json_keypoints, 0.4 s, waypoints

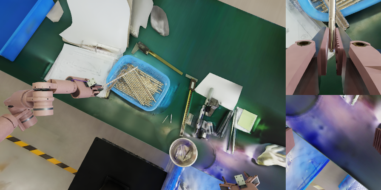R 393 -437 134, 32 0 -95, 65 -73 22, 81. L 479 253 133, 34 -21 -92, -54 -84 -1, 7. Camera 354 -33 1045, 20 10 -98, 44 -90 0
{"right": {"points": [354.7, -437.0, 247.3, 359.9, -400.5, 122.3, 425.9, -474.2, 144.7]}, "left": {"points": [438.1, 278.0, 243.4, 471.9, 241.9, 133.3, 486.3, 264.5, 133.6]}}

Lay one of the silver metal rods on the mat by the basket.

{"left": {"points": [435.9, 286.9, 241.1, 460.4, 245.7, 130.6, 475.5, 258.8, 130.9]}}
